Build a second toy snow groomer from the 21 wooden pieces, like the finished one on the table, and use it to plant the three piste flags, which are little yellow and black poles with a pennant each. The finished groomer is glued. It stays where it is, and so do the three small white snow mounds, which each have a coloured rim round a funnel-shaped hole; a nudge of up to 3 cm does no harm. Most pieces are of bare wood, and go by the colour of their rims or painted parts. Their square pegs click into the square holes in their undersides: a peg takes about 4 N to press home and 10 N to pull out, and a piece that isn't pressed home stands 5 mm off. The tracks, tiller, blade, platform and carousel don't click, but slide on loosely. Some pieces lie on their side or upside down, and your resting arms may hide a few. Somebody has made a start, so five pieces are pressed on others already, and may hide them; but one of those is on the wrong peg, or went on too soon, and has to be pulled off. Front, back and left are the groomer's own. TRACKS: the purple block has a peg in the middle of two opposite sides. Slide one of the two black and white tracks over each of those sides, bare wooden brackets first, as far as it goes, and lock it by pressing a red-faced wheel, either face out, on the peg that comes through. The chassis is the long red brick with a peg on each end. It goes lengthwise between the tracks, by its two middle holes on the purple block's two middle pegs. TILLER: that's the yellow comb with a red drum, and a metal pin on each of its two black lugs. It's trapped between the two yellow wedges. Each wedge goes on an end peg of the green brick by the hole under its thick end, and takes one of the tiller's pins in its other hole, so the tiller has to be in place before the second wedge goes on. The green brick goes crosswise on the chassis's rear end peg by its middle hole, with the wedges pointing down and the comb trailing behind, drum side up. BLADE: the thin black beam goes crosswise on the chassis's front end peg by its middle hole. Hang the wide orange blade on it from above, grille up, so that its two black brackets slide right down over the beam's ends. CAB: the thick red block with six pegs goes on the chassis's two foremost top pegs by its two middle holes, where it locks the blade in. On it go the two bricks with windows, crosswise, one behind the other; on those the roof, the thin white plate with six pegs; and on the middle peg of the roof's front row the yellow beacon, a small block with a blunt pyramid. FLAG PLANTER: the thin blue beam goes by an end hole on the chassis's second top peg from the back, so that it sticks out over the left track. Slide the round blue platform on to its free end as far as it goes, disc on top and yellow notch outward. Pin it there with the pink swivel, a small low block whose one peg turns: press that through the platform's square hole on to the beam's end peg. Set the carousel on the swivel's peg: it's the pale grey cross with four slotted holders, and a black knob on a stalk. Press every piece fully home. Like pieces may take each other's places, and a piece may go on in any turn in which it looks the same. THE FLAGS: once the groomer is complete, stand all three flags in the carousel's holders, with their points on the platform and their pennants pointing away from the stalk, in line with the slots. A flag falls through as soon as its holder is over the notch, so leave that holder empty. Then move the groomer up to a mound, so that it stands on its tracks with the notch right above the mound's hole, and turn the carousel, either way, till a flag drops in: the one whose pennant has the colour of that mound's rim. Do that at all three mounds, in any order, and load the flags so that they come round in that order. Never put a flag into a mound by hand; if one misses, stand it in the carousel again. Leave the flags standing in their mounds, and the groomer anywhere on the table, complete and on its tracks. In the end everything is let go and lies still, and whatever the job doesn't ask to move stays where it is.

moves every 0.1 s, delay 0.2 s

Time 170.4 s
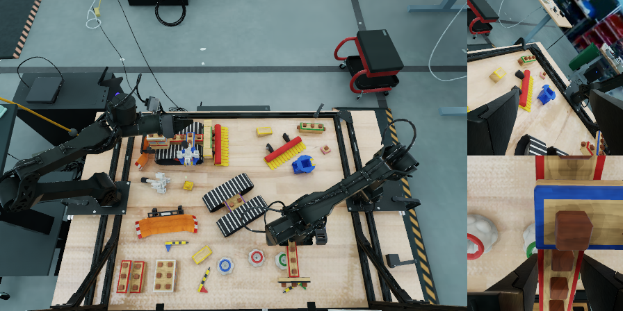C565 R542731281496597477599501487031 L469681363591528530541431440057

R448493537499533501490
R450493541499532501490
R456495542498530501490
R460497543498528501490
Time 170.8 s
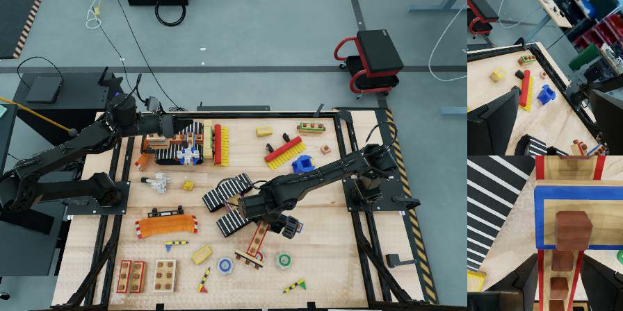C565 R523729294486597480586502449031 L469681363591528530541431440057

R472499532499521501490
R481500523499514501490
R489501515499509501490
R491500513499508501490
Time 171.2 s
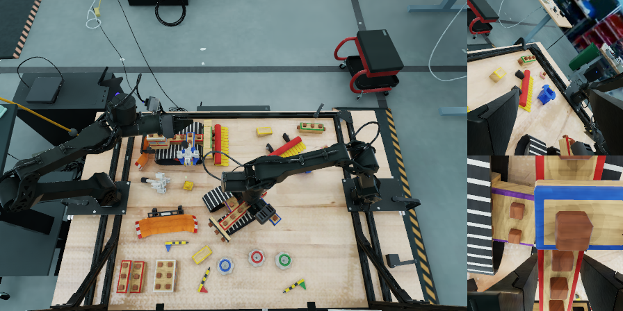C565 R510729309480597485564502423031 L469681363591528530541431440057

R492500511500507501490
R493501510500506500490
R494502509500504500490
R494502508500504501490
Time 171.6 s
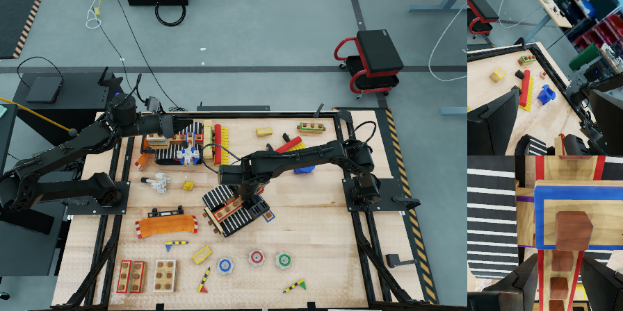C565 R506730314477596487555502417031 L469681363591528530541431440057

R496504506500504501490
R497506505499503500490
R499504503
R499500502
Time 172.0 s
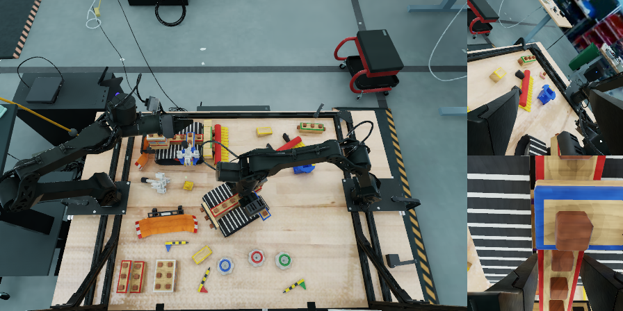C565 R505731316476596488552502414031 L469681363591528530541431440057

R499498500
hold
hold
hold
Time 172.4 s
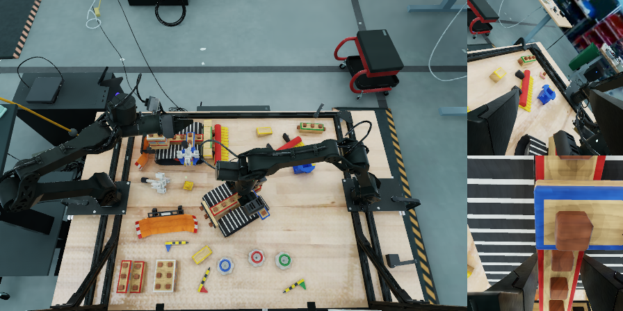C565 R505732317477596488551501414031 L469681363591528530541431440057

R500501498
R500503496
R500503497
hold
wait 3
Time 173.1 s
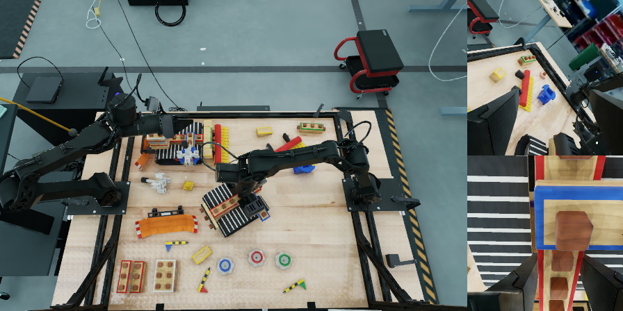C565 R505733316477596488551501414031 L469681363591528530541431440057

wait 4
R500502500
R500503500
R501505500
R501505500
R500507501
R501509500
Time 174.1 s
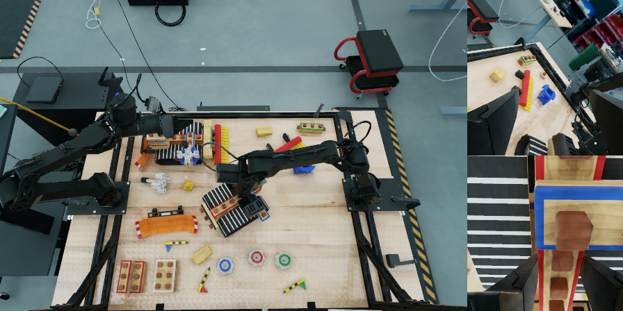C565 R505734316476596488551501414031 L469681363591528530541431440057

R502510500500501498490
R504511500501501497490
R504513501501500496490
R505516500500500496490
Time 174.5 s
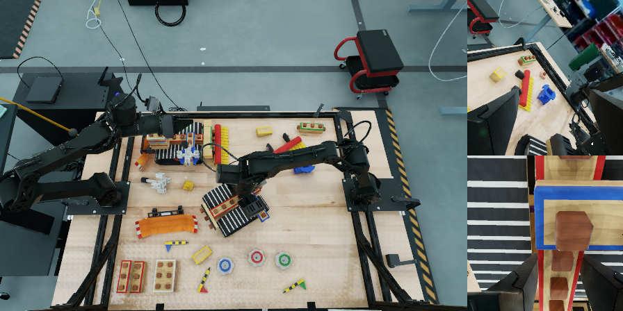C565 R505735316476596488550502414031 L469681363591528530541431440057

R506517500500500496490
R508517500501500495490
R507515501501500495490
R505512501500500496490
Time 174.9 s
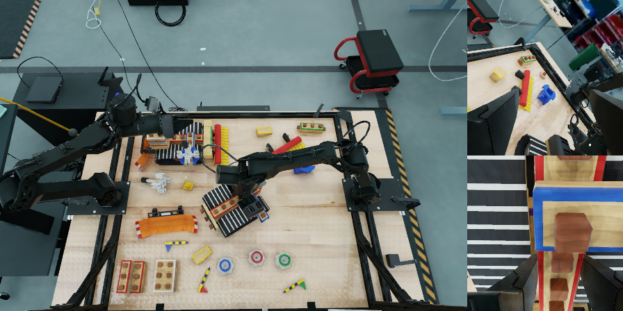C565 R504737316476596488550501413031 L469681363591528530541431440057

R503504499500500498490
R501497499500500500490
R500493499500499501490
R498491499499500502490
R498494499
R499497500
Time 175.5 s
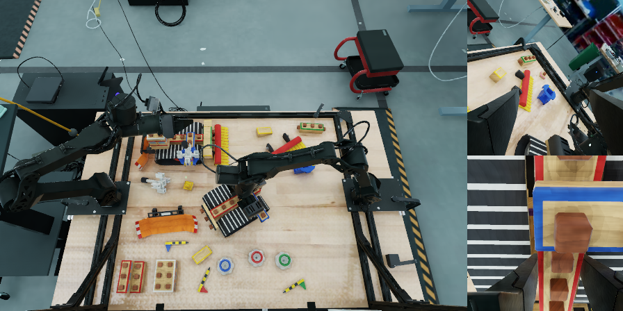C565 R505737316477597488550501414031 L469681363591528530541431440057

R500498500
hold
hold
hold
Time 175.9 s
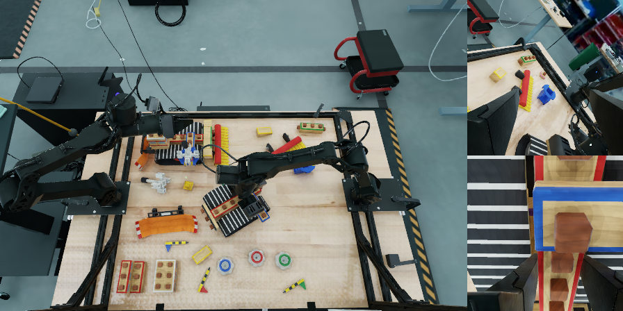C565 R505736316477597488550501413031 L469681363591528530541431440057

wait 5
R500501500
R499503500
R500503500501500499519
R500501500501500499519
R500500500500500500517
R501502501
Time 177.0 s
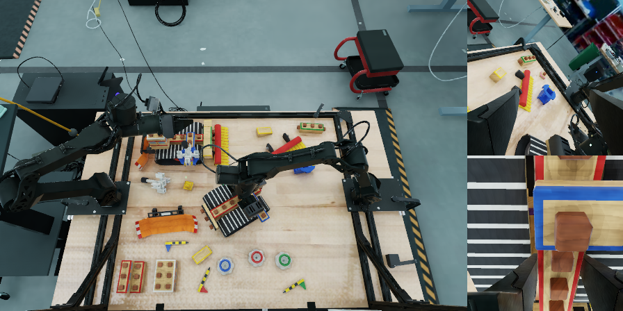C565 R504736316476596488550501414039 L469681363591528530541431440057

R502503500
R501502500
R501502501
R502494502
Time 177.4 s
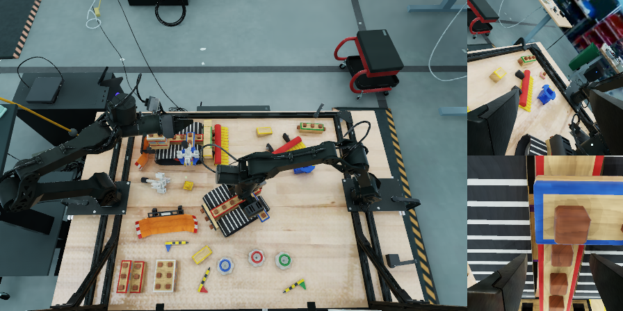C565 R504736316476596488550502413049 L469681363591528530541431440057

R504486502
R506474503
R508468505
R505479504
R502492501
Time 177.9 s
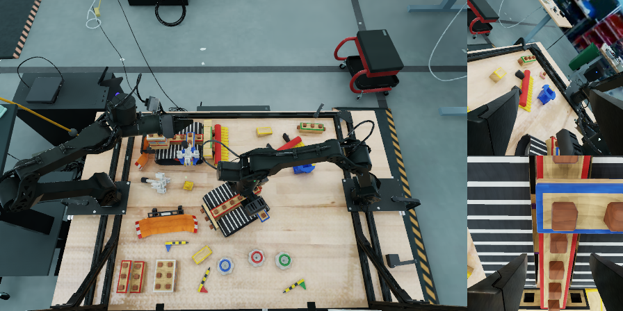C565 R506729317477596488550501413049 L469681363591528530541431440057

hold
hold
hold
hold
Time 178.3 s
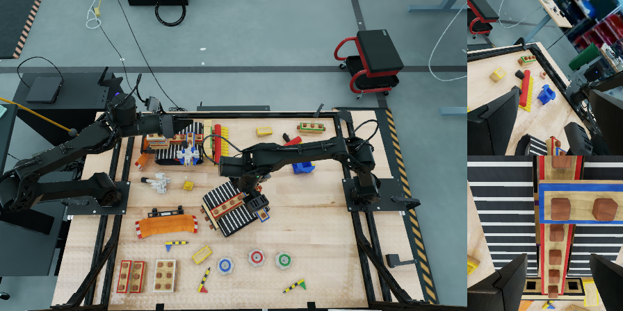C565 R507725318476596488550501413049 L469681363591528530541431440057

R503496515502497499484
R506491531503494499484
R510493548505491498490
R515499557505488497500
R519501561505487497500
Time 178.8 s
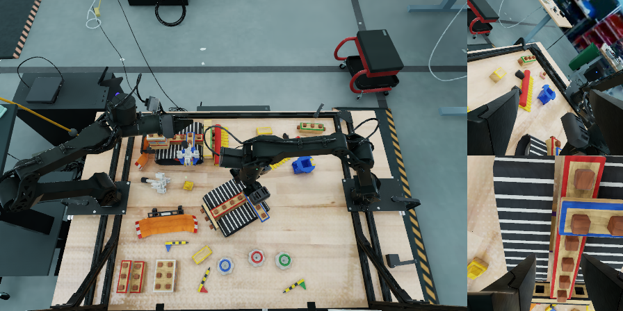C565 R509724326478597489554503416034 L469681363591528530541431440057

R522503561505487496500
R527503558504487496500
R529504558503487496500
R534504556502486496500
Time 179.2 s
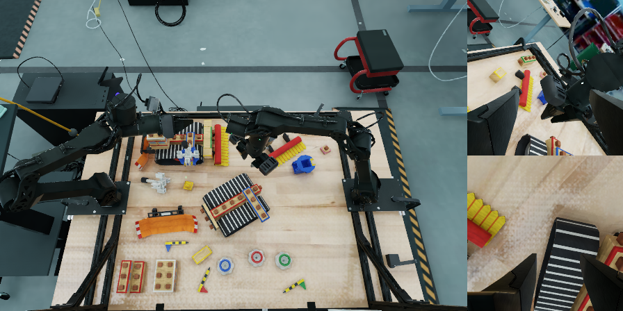C565 R518724352485599492570505429034 L469681363591528530541431440057

R536503554501485496500
R540504550500486496500
R543503548500486497500
R546503545499485498500
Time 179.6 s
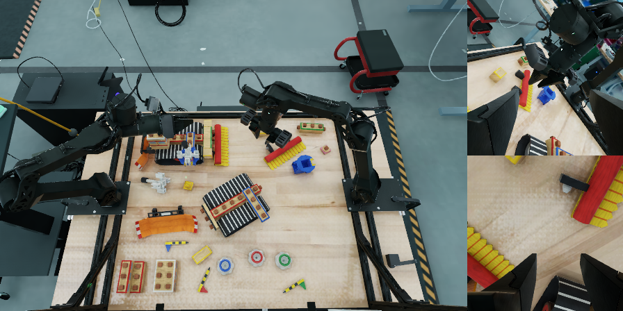C565 R531725372491599491581502442034 L469681363591528530541431440057

R548502543498485498500
R553502538497485498500
R554502534496485499500
R556503530496485501500
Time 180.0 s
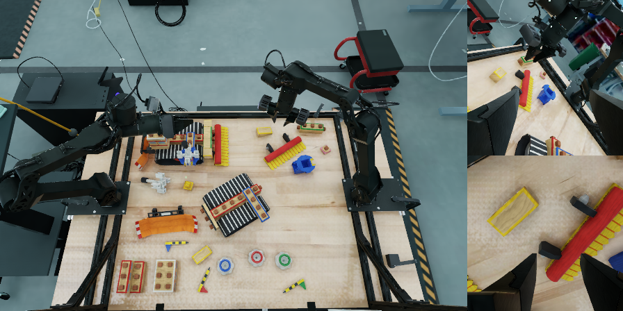C565 R550726390495599488591499459034 L469681363591528530541431440057

R558503527496485501500
R553504519495487501500
R546504513495488502500
R534507504495491502500
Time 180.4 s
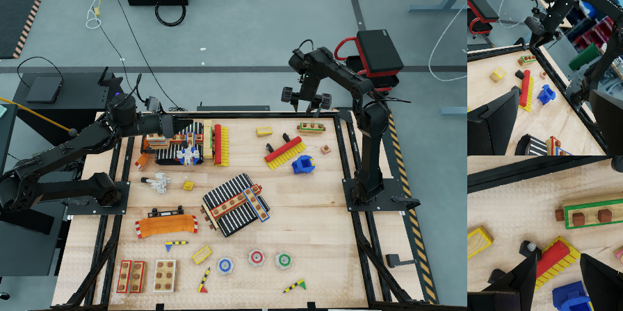C565 R575727402497598480598499481034 L469681363591528530541431440057

R526510498495494501500
R512507497497497500500
R503502499
hold
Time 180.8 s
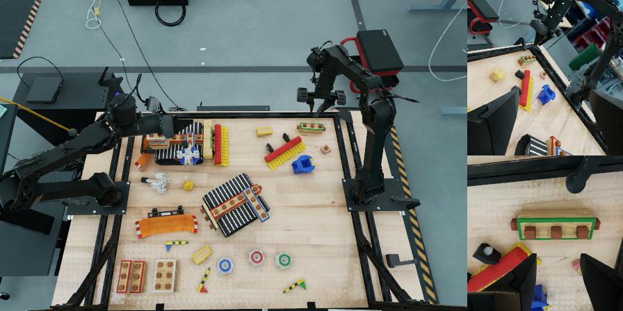C565 R585730402497597474599500489034 L469681363591528530541431440057

hold
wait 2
R500512497
R500522494
R501528493
